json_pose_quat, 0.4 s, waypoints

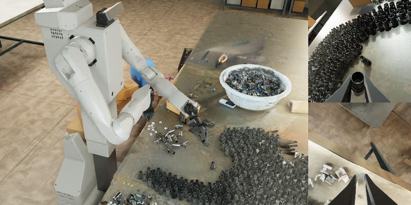R 282 110 34, -1 0 -100, -53 85 1, 14. L 682 -66 116, 57 -73 -37, -76 -30 -58, 19. Camera 899 -1446 1310, -29 77 -56, 94 35 0
{"right": {"position": [0.282, 0.110, 0.034], "rotation": [0.004, 0.277, -0.961, -0.002], "gripper": 0.014}, "left": {"position": [0.682, -0.066, 0.116], "rotation": [0.066, 0.584, -0.586, 0.557], "gripper": 0.019}}

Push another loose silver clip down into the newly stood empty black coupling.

{"right": {"position": [0.289, 0.110, 0.041], "rotation": [-0.005, 0.274, -0.962, -0.002], "gripper": 0.010}, "left": {"position": [0.680, -0.068, 0.114], "rotation": [0.067, 0.587, -0.583, 0.558], "gripper": 0.016}}
